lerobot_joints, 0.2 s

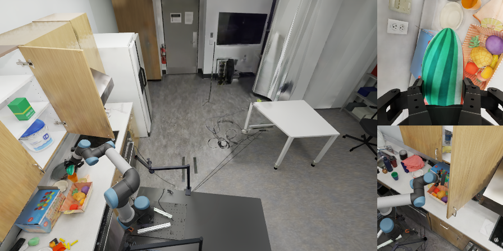R joints -229 -97 94 -109 -57 29, 537 -209 637, 61 13 -78, -73 -28 -62, 45. Camera -315 737 1821, -7 -76 -65, -100 9 0
{"j1.pos": -228.9, "j2.pos": -96.6, "j3.pos": 94.0, "j4.pos": -108.6, "j5.pos": -57.0, "j6.pos": 28.6, "grip.pos": 53}

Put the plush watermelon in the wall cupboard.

{"j1.pos": -231.8, "j2.pos": -95.4, "j3.pos": 84.9, "j4.pos": -104.3, "j5.pos": -52.9, "j6.pos": 33.7, "grip.pos": 7}
